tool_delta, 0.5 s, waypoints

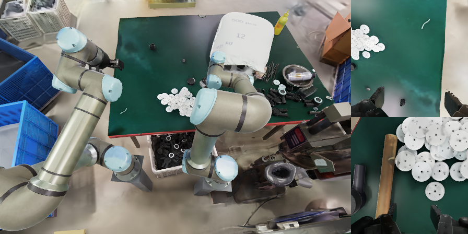R 226 949 688, 0 100 0, -59 0 80, 55. L -300 630 606, 5 88 48, -100 2 8, 88. Camera 1050, 1 88 47, 100 -1 0

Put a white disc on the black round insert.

R514556553500500500501
